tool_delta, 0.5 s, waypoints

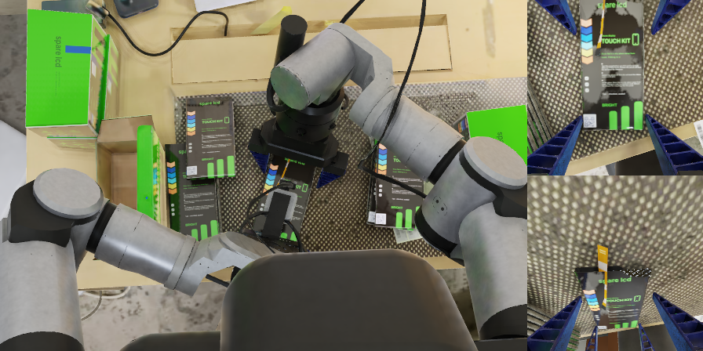R 48 1118 174, -9 95 -31, 96 0 -28, 91. L 17 1120 66, 9 93 35, 97 0 -25, 83. Camera 1135, 0 99 15, 100 0 0

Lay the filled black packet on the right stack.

R501498503501500500469 L502500499500500500520
